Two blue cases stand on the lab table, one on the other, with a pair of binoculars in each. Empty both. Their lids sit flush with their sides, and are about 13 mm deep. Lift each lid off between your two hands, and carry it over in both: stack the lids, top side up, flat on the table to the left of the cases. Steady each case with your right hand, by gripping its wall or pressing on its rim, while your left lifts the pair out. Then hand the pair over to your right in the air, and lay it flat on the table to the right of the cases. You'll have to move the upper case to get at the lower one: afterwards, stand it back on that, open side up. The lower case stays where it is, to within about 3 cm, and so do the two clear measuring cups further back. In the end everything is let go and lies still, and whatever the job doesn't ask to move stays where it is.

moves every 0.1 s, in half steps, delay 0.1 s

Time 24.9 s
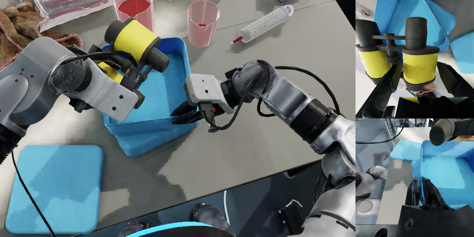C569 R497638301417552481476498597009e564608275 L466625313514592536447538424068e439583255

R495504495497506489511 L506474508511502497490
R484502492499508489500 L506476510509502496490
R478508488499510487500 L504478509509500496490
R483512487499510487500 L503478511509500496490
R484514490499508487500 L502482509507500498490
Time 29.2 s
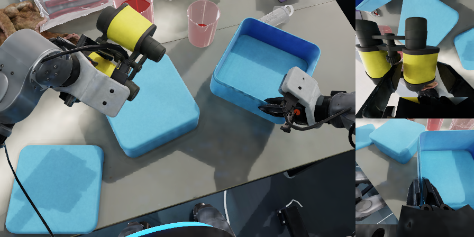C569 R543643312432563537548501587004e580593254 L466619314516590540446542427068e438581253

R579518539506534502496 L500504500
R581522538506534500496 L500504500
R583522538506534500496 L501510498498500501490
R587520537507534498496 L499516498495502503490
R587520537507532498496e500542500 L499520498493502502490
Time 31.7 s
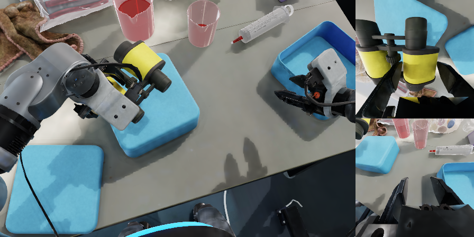C569 R551640322441558556574512567046e581594254 L467637311511597522438524426068e442588259

R422464490499496512500 L495510497
R424466491496496514500 L497510497
R424466489497496512500 L497510497
R424466491497496512500 L497508497
R421470488496496514500 L499506498
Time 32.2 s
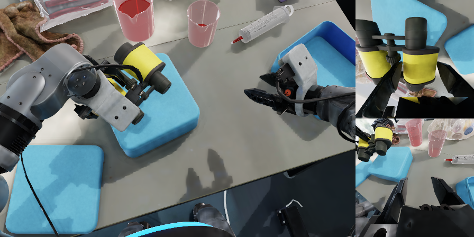C569 R535634319434554552570518569046e580593255 L467638311510597521437523426068e442588259

R420474490496496514500e495536517
R420478490496494514500e492544523
R423478492497494512500
R433488497498496508500
R439498497498496508500
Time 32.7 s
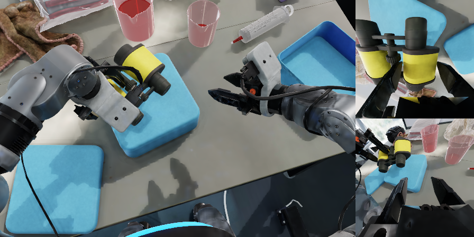C569 R517630317426548547564527572046e578600260 L467638310510597521437522426068e442588259

R450506495497498505500
R461504498497498503500
R469502498499498504500
R480500499e489524510
R487500503e490522508
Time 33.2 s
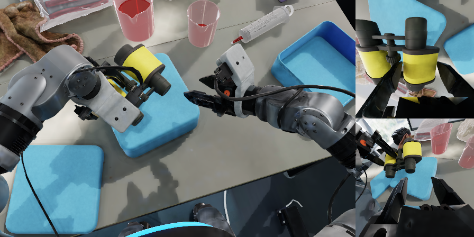C569 R506632316423546544560532573046e575606264 L467638310510597520436522426068e442588259

R488494505501500502500
R490496508
R488496507
R486496505502500501500
R487498503
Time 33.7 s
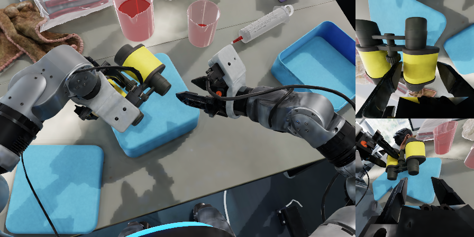C569 R503632316421545543559534573046e573610266 L467638310510597520436522426068e442588259

R491496504
R497496503
R501496504
R501494504
R501494504
R501494502
R501494502
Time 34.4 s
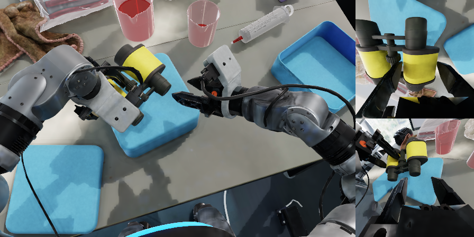C569 R501632316421545543559534573046e572611267 L467638310510597520436522426068e442588259

R501496502
R501496502
R501496502
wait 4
R491502502501500502500
R484506504
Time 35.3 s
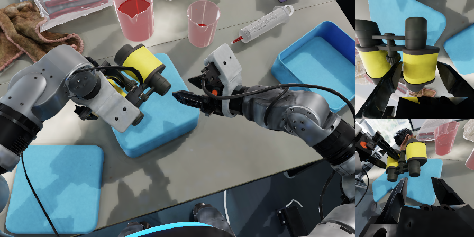C569 R501632316422545543559534573046e571611267 L467638310510597520436522426068e442588259

R472510505501498502500
R467514506
R469516506502500501500
R476516506
R480514505
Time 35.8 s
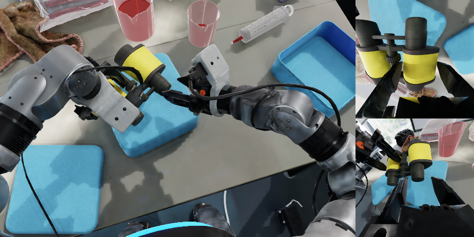C569 R496634317421543543558533574046e568614270 L467638310510597520436522426068e442588259

R483510504
R483510504
R485508502
R485508502
R487508503
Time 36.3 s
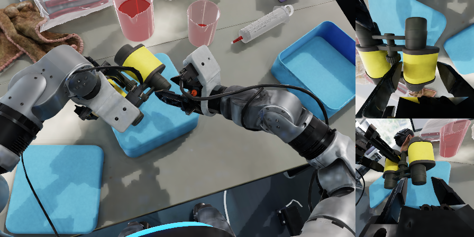C569 R492635319421543543559533574046e565616271 L467638310510597520436522426068e442588259

R489506501
R494504500
R494500498499498502460
R494500498499498502460
R496502499500500500466
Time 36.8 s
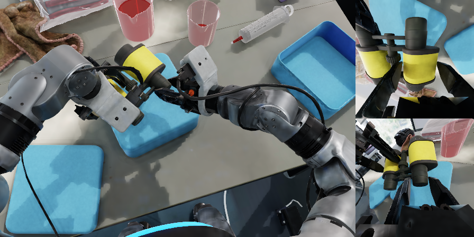C569 R491636319420543543558533575034e564616272 L467638311510597521437522426068e442588259

R496502501500500500467
R496500499500500500467
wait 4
L500496500
L500496500
L499478496501500498514
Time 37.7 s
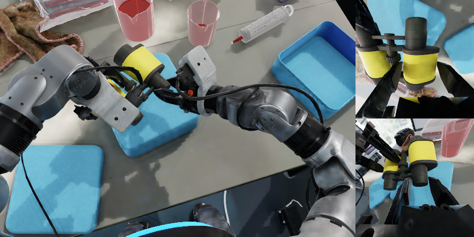C569 R491636319420543543558533575034e564616272 L466638310509597521437522426068e442588259

L498462493
R514502504500502500490 L493444486499496496500
R523492508501504504490 L486444482495492495493
R549490517501510504490 L477460477492484490491
R566486523500514506490 L474478481491478485494
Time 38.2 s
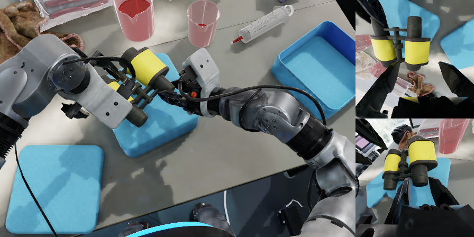C569 R494639319423546544561532573034e566616271 L465629309511597521439523424075e440584257

R565484521500514508490 L473490483491478485500
R563482520499512510490 L475498483490478483510
R568482524500514508490 L473502485490476483510e484492481
R579484529498518506490 L469502484490474483506e485492479
R553484520500512506490 L478506488490482489500
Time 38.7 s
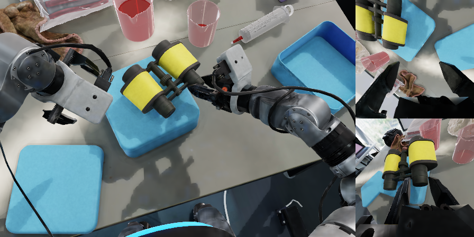C569 R512639324429547552569534564034e573612265 L458626305519596519456525414081e436583252

R553484520500512508490 L480514489491480487500
R560484522500512508490 L483518487491478485500
R583486530500518506490 L479520484490474483500
R556484523500512506490e510498486 L487516488490482489500
R555486520500512506490e508502486 L490524489491482487500
